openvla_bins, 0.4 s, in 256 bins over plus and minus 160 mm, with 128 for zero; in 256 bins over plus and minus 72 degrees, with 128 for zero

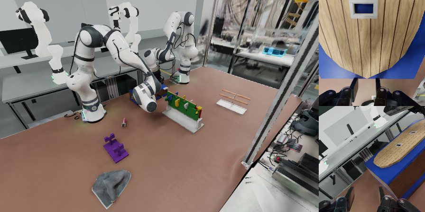R -183 -72 1191, -40 -21 89, 84 30 45, 44. L 19 -244 1481, 34 56 76, -66 -44 61, 30. Camera 775, 0 -82 -58

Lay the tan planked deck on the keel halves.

128 128 128 128 128 128 136 116 136 121 124 125 132 91
